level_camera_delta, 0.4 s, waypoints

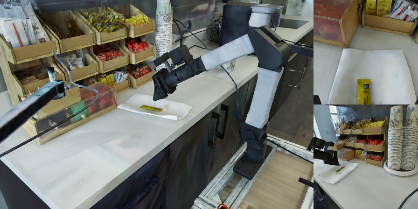R 5 467 937, -75 56 37, 43 -2 90, 42. Camera 533, 0 47 88, 100 0 0

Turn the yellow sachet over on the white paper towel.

R506534494495498495501
